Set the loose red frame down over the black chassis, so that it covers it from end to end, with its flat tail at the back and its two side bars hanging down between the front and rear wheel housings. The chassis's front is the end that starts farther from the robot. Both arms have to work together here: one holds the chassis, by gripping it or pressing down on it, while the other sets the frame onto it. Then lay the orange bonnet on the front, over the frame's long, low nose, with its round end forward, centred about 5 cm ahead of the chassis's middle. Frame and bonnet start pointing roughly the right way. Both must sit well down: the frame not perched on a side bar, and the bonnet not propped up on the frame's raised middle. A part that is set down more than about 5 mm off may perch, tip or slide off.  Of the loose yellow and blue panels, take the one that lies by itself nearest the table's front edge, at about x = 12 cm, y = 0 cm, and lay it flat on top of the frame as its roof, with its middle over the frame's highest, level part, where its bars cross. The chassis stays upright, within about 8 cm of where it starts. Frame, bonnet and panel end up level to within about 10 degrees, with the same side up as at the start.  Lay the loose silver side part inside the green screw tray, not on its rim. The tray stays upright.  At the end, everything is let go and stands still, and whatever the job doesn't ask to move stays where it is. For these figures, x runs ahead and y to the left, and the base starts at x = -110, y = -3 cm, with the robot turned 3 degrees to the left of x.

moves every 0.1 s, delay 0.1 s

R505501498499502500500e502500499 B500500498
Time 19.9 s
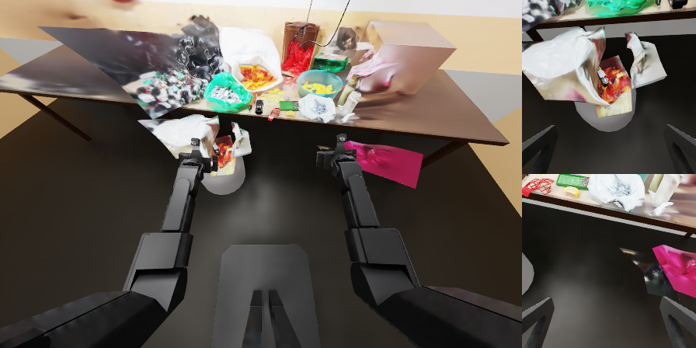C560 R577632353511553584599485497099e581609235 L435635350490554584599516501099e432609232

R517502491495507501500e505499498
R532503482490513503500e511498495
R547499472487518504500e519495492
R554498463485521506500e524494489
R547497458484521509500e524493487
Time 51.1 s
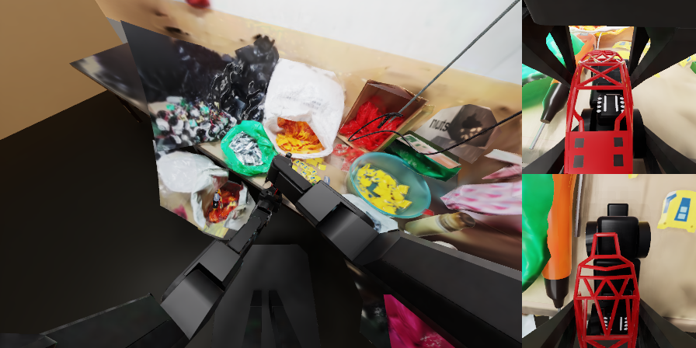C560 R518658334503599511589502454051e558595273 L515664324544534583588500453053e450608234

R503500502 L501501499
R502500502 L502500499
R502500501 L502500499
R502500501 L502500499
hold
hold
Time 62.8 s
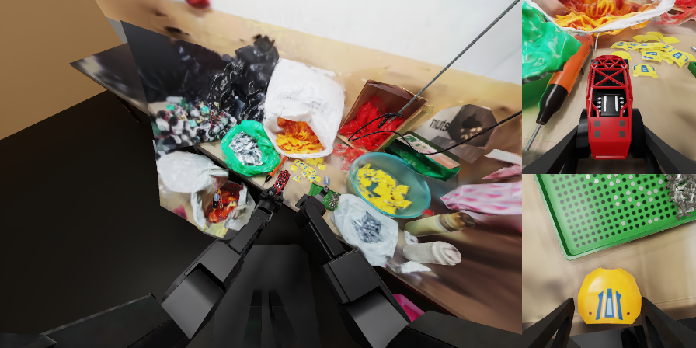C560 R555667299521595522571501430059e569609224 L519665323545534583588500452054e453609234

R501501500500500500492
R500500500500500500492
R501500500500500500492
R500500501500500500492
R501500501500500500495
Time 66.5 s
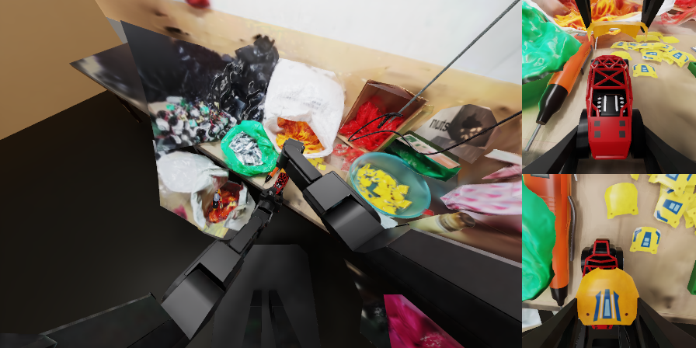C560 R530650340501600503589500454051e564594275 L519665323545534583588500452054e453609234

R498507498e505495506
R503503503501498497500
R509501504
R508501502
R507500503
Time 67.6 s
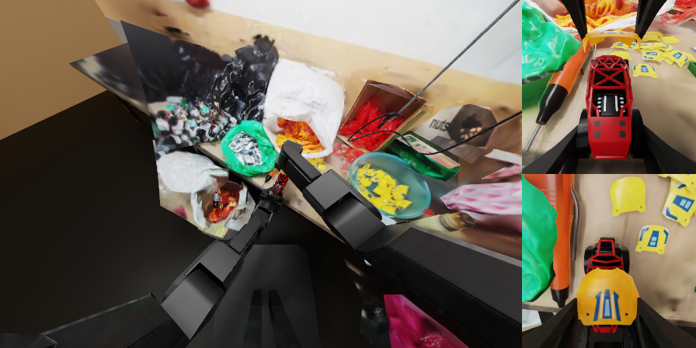C560 R529652340500600503589501455051e564593276 L519665323545534583588500452054e453609234

hold
hold
R501503501
R502505503501501500500
R503509504
R502510505499502500500
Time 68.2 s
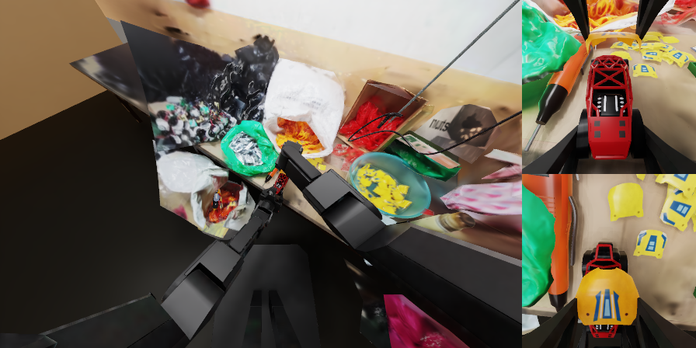C560 R530653340501600504589501454051e564593276 L519665323545534583588500452054e453609234

R499511504e496496507
R496509504e496496507
R496507503
R495507500
R491508498
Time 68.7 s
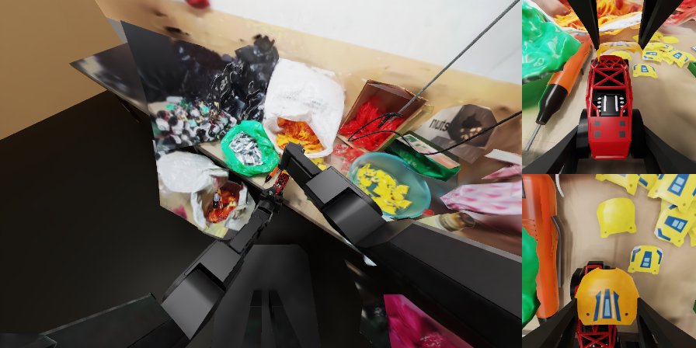C560 R534658343503600504588499453051e565592278 L519665323545534583588500452054e453609234

R489507499
R488506498
R487506496
R487507495
R487507494
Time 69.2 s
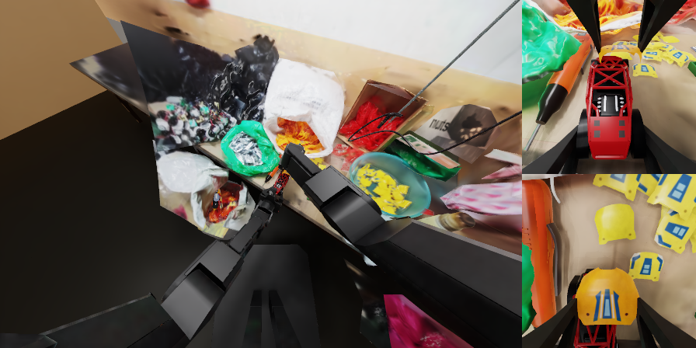C560 R535659344504600505588499452051e564592279 L519665323545534583588500452054e453609234

R488506493
R488506493
R488506493
R488506493
R488506493
R488506493
R488506493
R488506492
R488506492
R488506493
R488504495
R488504494
R488504494
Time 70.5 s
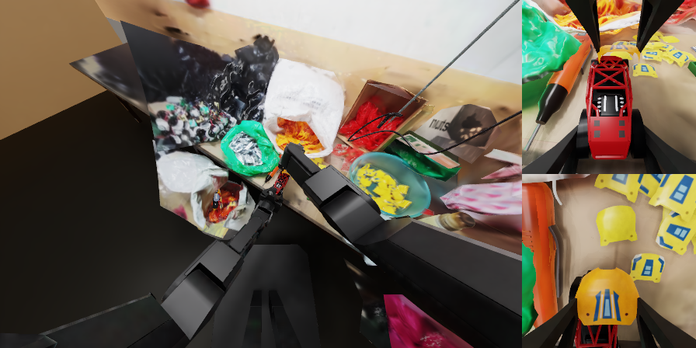C560 R534659344503600505588499452051e564591279 L519665323545534583588500452054e453609234

R488504494
R488504494
R488504494
R489504494
R489504494
R489504494
R489504494
R487502495
R485500495499500502500
R485502496
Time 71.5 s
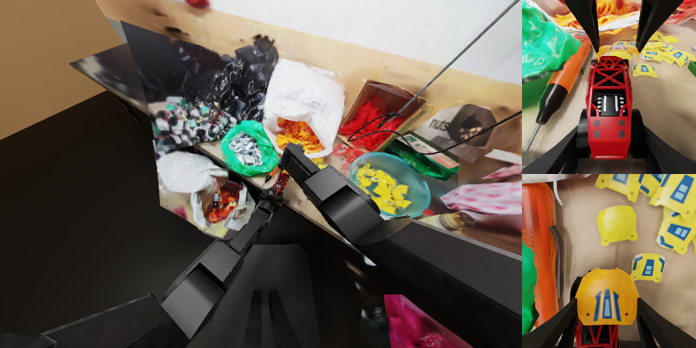C560 R534659344504600505588499452051e563591279 L519665323545534583588500452054e453609234

R488504496
R495505496
R499504497
R498503497
R497501497
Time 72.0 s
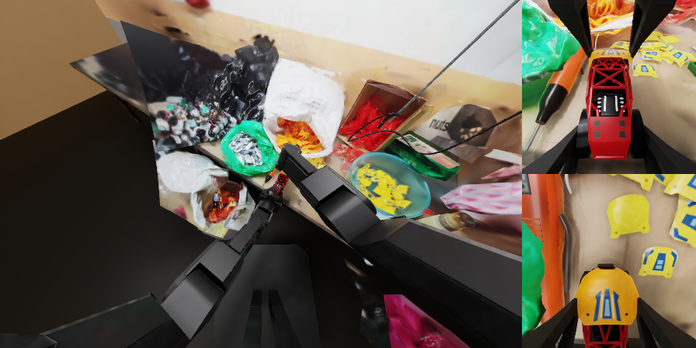C560 R531660344502600504588500452051e561592279 L519665323545534583588500452054e453609234

R497501497
R497501498
R497501498
R497501498
R497501498
R498501498
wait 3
R499500500500500500518
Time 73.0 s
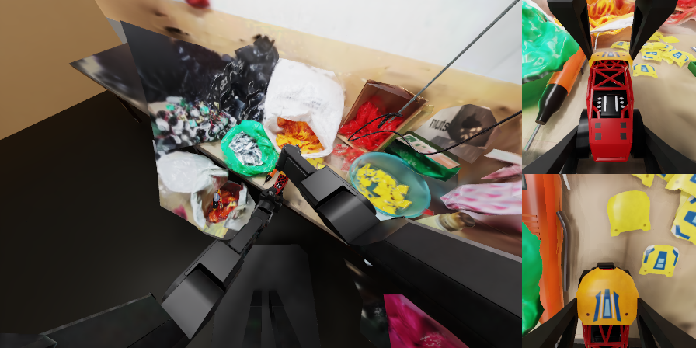C560 R531661343502600504588500452051e561592279 L519665323545534583588500452054e453609234

R499500500500500500518
R499500500500500500511
hold
hold
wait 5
R501492501 L500500500500500500522
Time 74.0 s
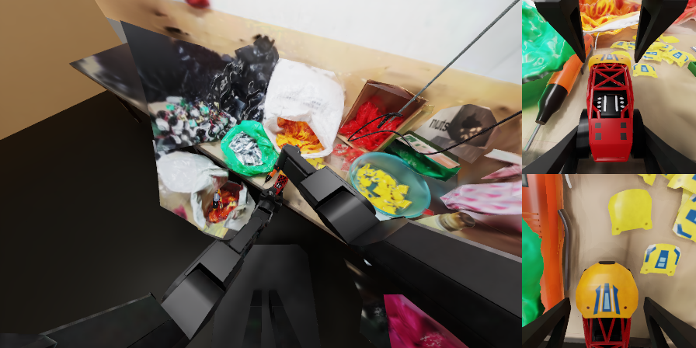C560 R530661343502600504588500452068e561592279 L519665323545534583588500452054e453609234

R501484501500499500500 L500500500500500500522
R507480503502489499500 L500500500500500500515
R514481502503480499500
R530489502503475497500
R534496500502472496500 Le495500506
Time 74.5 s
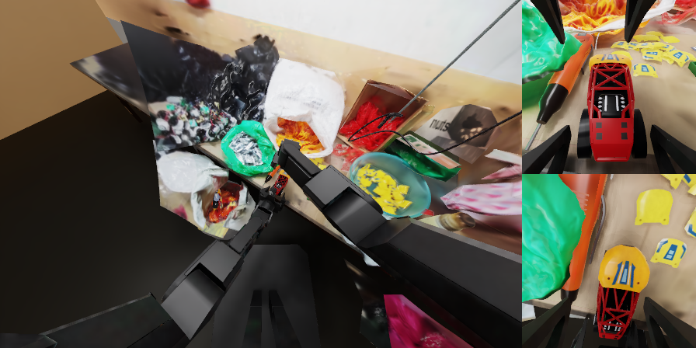C560 R524651344497600504596504472068e564589280 L516664324544534583588500453074e451608234

R530499498501470497495e545486503 L497499496e491500501
R526500498501469498495e543483505 L495498490
R531498503503470496492 L486494487
R530493509504471497492 L485494479
R528491511504470497494 L480492476
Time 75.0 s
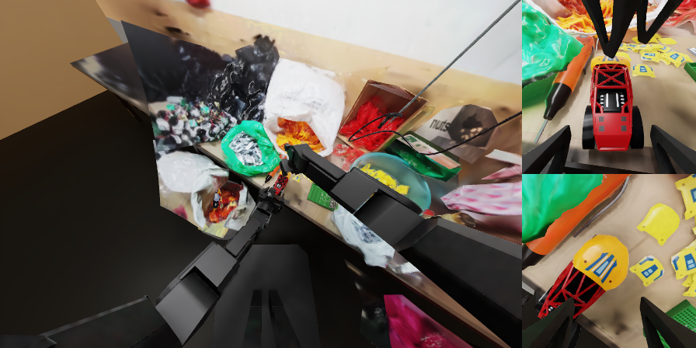C560 R531653340495600502595504530059e581585280 L514662321545534583588499453074e447608232

R529493510503471497500 L476487478
R531496509503471497500 L473481483
R533500508502472497500 L471480486
R533509509501483496500 L470480489
R531515510501493495500 L469480489
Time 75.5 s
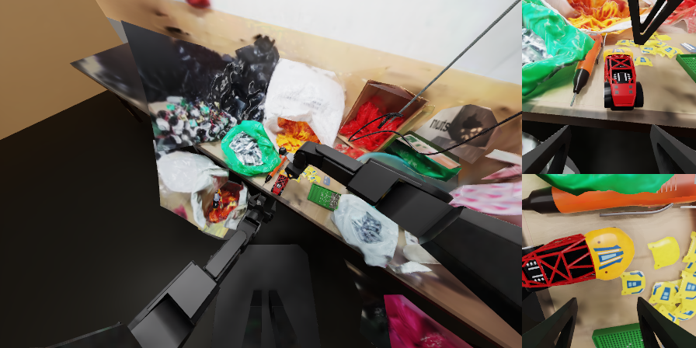C560 R535652340490599503563504577055e590577284 L504656311545535582588500452074e436607220

R526518508501495495500 L478487495
R522518507500495496500 L489494499
R520517509500498496500 L497497502
R514517511501501496500 L498498502
R507514509 L498498501
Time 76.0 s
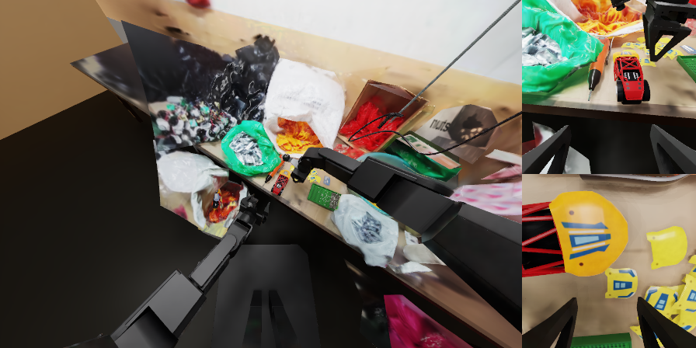C560 R542662340492600503555502583055e590575286 L497652309545534583588501452074e429605216

R506511507 L497499501
R510505509 L498500501
R512500508 L498501500
R510497509 L498501499
R508496509
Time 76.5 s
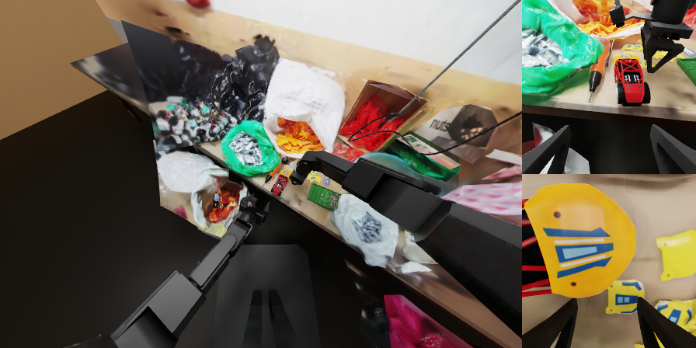C560 R542667339493600502555502583055e586576288 L497652309545533583588500452074e429605216

R508496509
R508496509 L499502499
R508497508 L499502499
R506499505
R504501501
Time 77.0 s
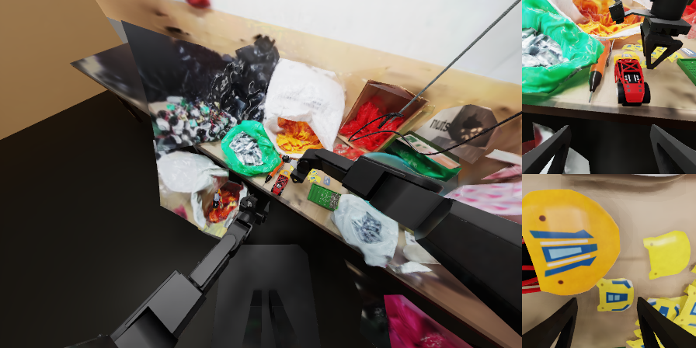C560 R543666342494600503556501583055e586575288 L497652309545534583588500452074e429605216

R502501500
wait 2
R502502501
R502503503
R501503503
R498503504
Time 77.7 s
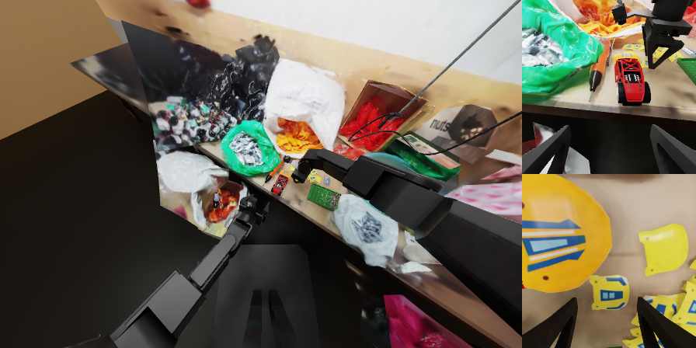C560 R545667342495600503556500583055e586575289 L497652309545534583588500452074e429605216

R493504503
R493505501
R494504500
R495503500
R495503499
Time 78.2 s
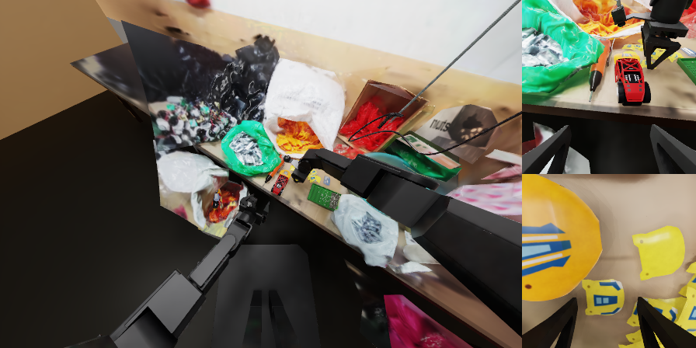C560 R545668343495600504556500583055e584574290 L497652309545534583588500452074e429605216

R495503498
R496503497
R496503497
R495503497
R496503497
R496503497
R496503497
R497503497
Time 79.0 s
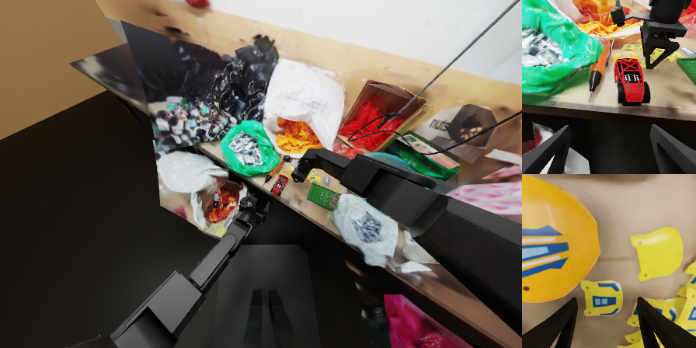C560 R545668344495600504556500583055e584574290 L497652309545534583588500452074e429605216

R497503497
R497502498
R498502498
R498502498
R498502498
R498502499
R498501499
R498502499
R498502499
R498501499
R498501498
R498501499
R498501498500499501495
R498501498500499501495
R498501498500499501492
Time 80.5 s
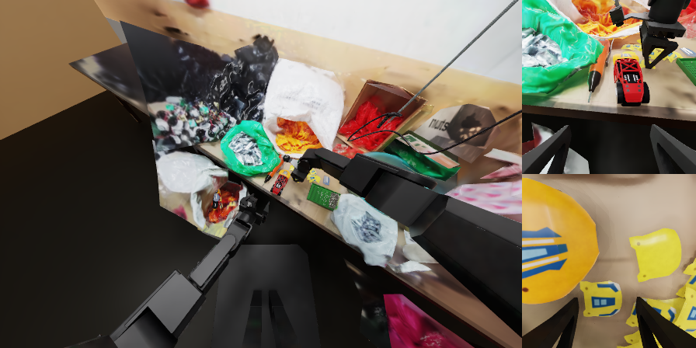C560 R547669343495600504557500582051e586576289 L500653308546534582588500452074e431606215

R499501498500500500492
R499501498500500500492
R499501498500499501492
R500502498499500500492
R501502498499500500492
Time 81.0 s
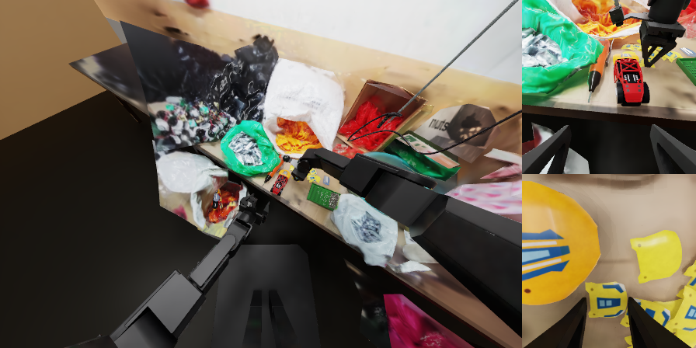C560 R547669343494600504556500583036e586576289 L500653308546534582588500452074e431606215

R500501499500500500492
R500501499500500500492
R499501499500500500493
R501502498
R500501498
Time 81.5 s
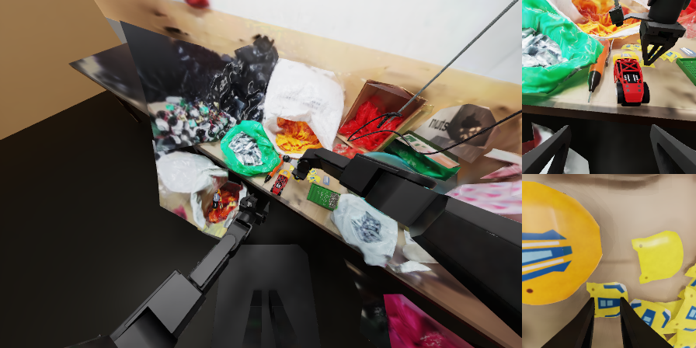C560 R547669343494600504556500583023e586576289 L500653308546534582588500452074e431606215

R500501498
hold
R500501499
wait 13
R501497499
R501492499
R499489501500500501533
R504486506501501501533
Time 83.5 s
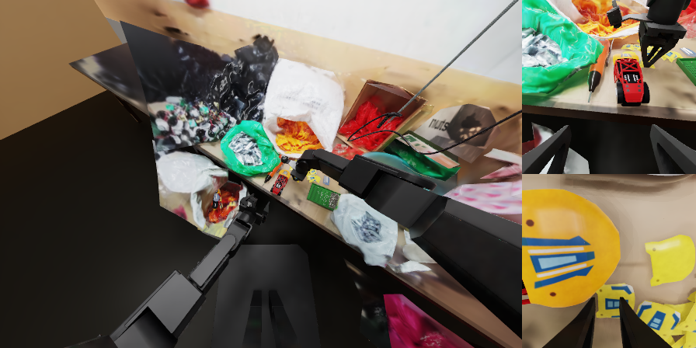C560 R545669340494600503555501584028e586576288 L500653308546534582588500452074e431606215

R509481510502502500520
R508477510
R506486510
R504496510
R506501508
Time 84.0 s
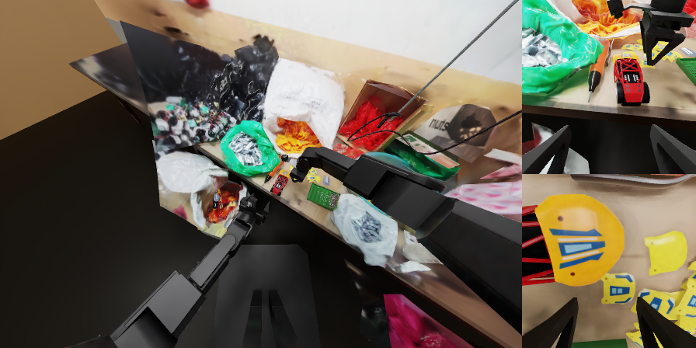C560 R545664340493600502555502584054e590576287 L500653308546534582588500452074e431606215

R508503508
R508505508
R506505507
R501502506
R499499507
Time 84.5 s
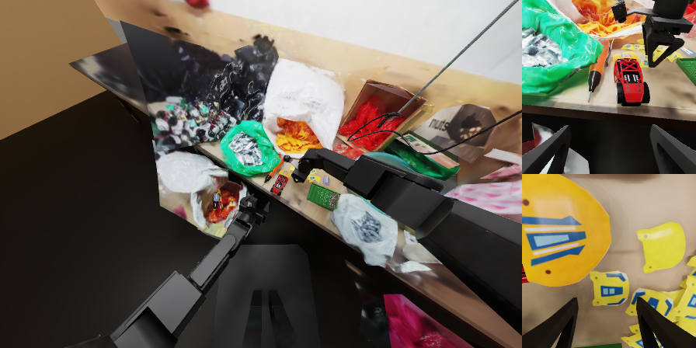C560 R547667341494600503556501583054e589576287 L500653308546534582588500452074e431606215

R499498507
R501497507
R500497507
R500497507
R500496507
R499496507
